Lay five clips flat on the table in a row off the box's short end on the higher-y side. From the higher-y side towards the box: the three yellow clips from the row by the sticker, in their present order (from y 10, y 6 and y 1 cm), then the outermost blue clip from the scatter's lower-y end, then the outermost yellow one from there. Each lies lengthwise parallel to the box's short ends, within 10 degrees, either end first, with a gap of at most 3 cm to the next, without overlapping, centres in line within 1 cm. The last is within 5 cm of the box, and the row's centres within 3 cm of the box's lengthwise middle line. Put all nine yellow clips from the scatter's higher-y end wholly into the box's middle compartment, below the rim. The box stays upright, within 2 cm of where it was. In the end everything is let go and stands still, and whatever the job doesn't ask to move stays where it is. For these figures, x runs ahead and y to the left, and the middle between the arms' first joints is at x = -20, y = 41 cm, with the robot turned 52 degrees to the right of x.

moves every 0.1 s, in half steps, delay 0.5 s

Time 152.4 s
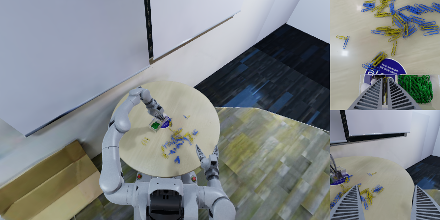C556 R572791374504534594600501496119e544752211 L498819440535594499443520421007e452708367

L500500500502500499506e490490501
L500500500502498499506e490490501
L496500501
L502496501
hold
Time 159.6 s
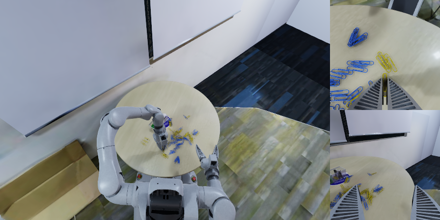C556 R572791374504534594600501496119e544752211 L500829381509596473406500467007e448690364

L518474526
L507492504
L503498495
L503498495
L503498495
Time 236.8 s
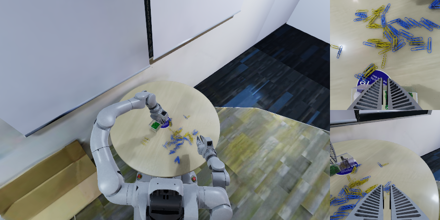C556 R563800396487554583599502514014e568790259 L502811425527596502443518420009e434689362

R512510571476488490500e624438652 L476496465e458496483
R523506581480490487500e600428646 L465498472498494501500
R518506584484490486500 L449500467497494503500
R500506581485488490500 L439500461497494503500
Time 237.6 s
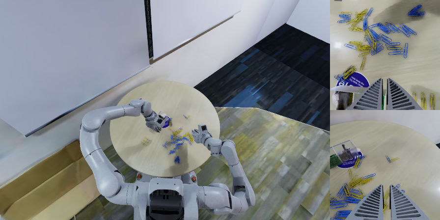C556 R556809413479574564596502529014e603779297 L491812408524597501447514417009e420684356

R491494555493492496500e505442569 L454500486
R498488561494492493500 L454498492498496501500
R492510567487490491500 L440500488499496502500
R482508576485488492500 L432498486497494503500
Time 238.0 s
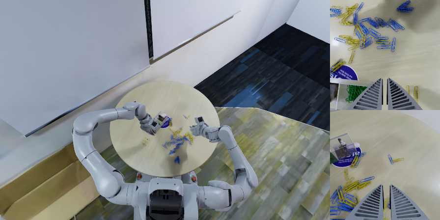C556 R555814423478581554593501537014e606769315 L481812403523597500448512415009e412684351

R487488558495492495500 L459496493
R487490556494490493500 L455496496498496501500
R483518559487488491500e450420572 L438500493498496501500
R475508574485488492500e424406584 L427500492498494501500
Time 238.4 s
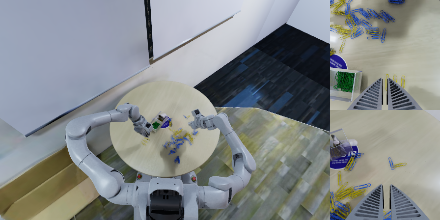C556 R552819432478588543590501544014e603758331 L469813400521598499451510413009e405684346

R487476570498494494500 L455496496
R480476554501494498500 L456496498498496501500
R486508537495492495500 L438500495499496502500
R483508544492492494500 L425500492499494502500
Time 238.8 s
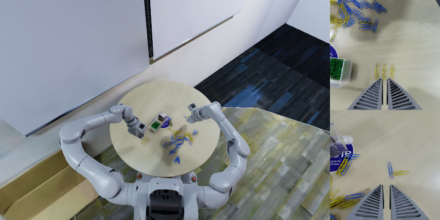C556 R549826440480593531586501552014e595747345 L458814398519598497453507412009e399685341

R481494535497494497500 L456496498
R481486520e477484508 L456498498498494501500
R495496505e506492500 L440500492
R500492508 L427500492498494501500e487496475
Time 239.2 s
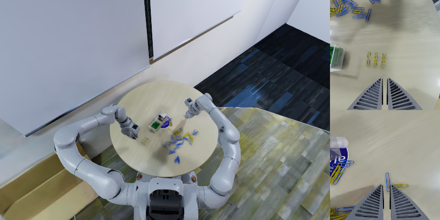C556 R548827450483595525583500556014e583737355 L447814396518598496455505411009e394687336

R499496504 L455498496e499484490
L461486509502496499500
L451490502
L443498495498496501500
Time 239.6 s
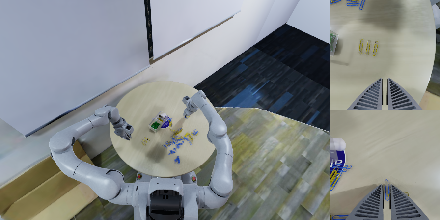C556 R546826454484596523582500558014e572733358 L435814394517598495457503410009e390688332

L453500495e500492494
L462500496e504486499
L476488509502498499500
Re510496499 L481492505
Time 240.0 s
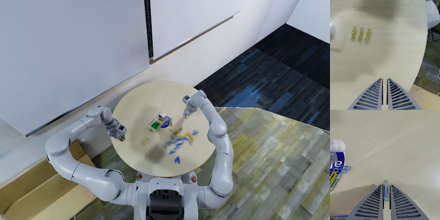C556 R546826454484596523582500558014e572732359 L424815393516599495459502409009e389687329

Re510496499 L483498499
R502494506 L485498498
L487500497
L489500499e505492503
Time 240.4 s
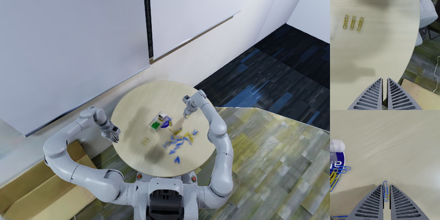C556 R546826454484596523582500558014e572732359 L416815392516599494460501408009e388687327

L489500499e505490505
L493492506
L495494504
L498498501
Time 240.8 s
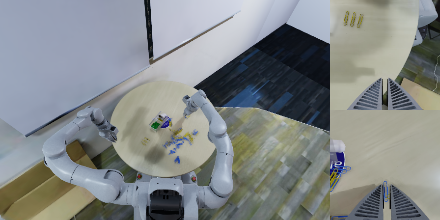C556 R546826454484596524582500558014e573731359 L413815391516599494461501408009e387687326

L500498500
hold
hold
hold
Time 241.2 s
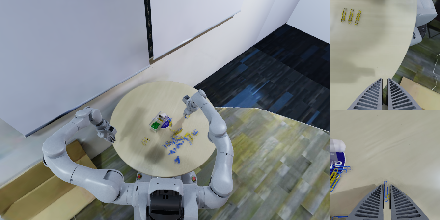C556 R546826454484596523582500558014e573731359 L410815391516599494461501408009e388686326

hold
R499506498500496500500
R499510498500494500500
R501512498500494500500
R503512497500496500500
R505512496
R503512497
R503510497
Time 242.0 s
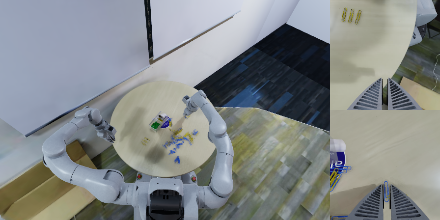C556 R545827454483596523580500560014e573732359 L410815391516599494461501408009e388686326

R503508497
R501506498
R501506498
R499506498
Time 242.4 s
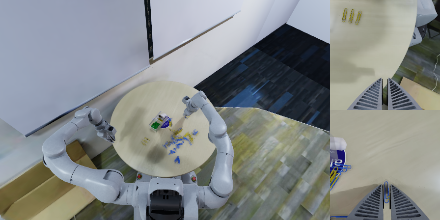C556 R545828454482596523579500561014e573732358 L410815391516599494461501408009e388686326

R500504500
R500502500
R500502500e508498500
hold
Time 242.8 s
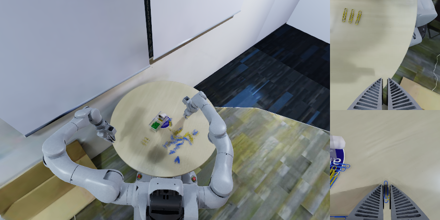C556 R546829454483596523579500561014e573733358 L410815391516599494461501408009e388686326

hold
hold
hold
hold
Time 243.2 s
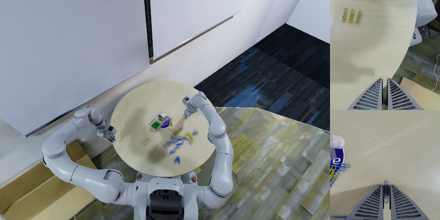C556 R546830454483596523579500561014e573733358 L410815391516599494461501408009e388686326

R498500501
R498502501
hold
hold
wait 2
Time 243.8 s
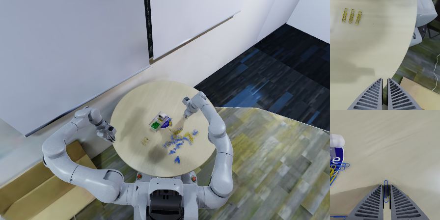C556 R546830454483596523579500561014e573733358 L410815391516599494461501408009e388686326

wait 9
R498502501500500500492
R498502501500500500492
hold
hold
hold
hold
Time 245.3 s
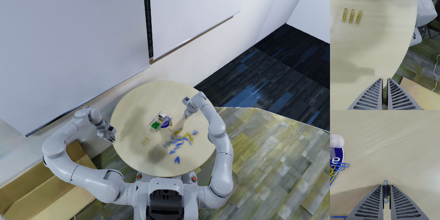C556 R546830454483596523579500561009e573733358 L410815391516599494461501408009e388686326

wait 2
R499498498
hold
R495494495
R489490491
R485482490
R490474494
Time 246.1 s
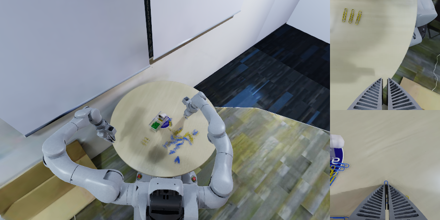C556 R546830454483596523579499561004e573733358 L410815391516599494461501408009e388686326

R491468496
R493464496
R496474499
R501486504
